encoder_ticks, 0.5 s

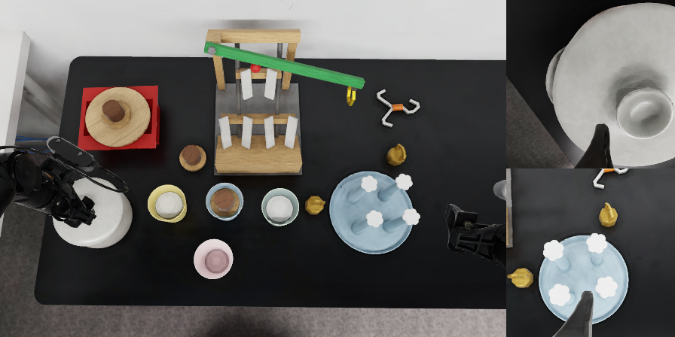R joints -9 51 -45 2 53 -3, 230 -325 331, 56 -8 -82, -13 -99 0, 82. L joints 4 100 -55 -2 48 36, 294 318 150, -1 0 -100, -52 -86 0, 64. Camera 149 -6 859, 28 -1 -96, -2 -100 0
1940,2624,1541,2075,2650,2017,82,2098,3187,1426,2029,2600,2456,64

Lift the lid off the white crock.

1942,2624,1541,2081,2664,2014,83,2098,3222,1461,2022,2520,2460,62
